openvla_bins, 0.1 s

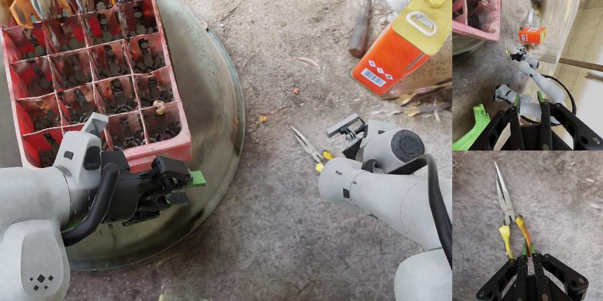R 301 56 1483, -12 19 97, 79 -57 21, 12. L -56 58 917, 74 -3 67, 51 -61 -60, 46. Camera 1442, 6 -26 -96

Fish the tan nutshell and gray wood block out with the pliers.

128 128 128 128 128 128 1 129 129 128 130 133 129 134
